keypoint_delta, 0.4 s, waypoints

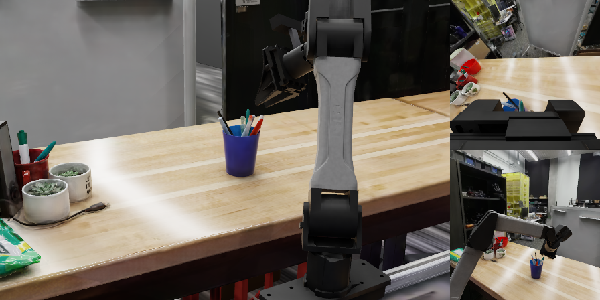R 92 338 1249, -70 55 46, 68 29 68, 29. Camera 490, 1 34 94, 100 -2 0

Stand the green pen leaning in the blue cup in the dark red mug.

R475529515493501479494507488
